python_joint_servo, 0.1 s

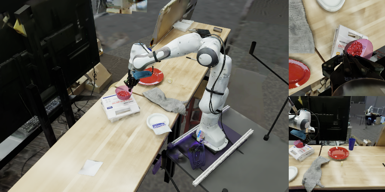R joints 10 0 16 -124 17 129 15, 488 289 151, 0 26 -97, 0 97 26, 4. Camera -609 1066 1231, 59 -49 -65, -64 -77 0
arm.servo_j([0.177, 0.002, 0.278, -2.159, 0.302, 2.257, 0.266])
arm.gripper.move(0.004)

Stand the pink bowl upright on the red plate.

arm.servo_j([0.159, -0.009, 0.259, -2.151, 0.305, 2.232, 0.228])
arm.gripper.move(0.000)
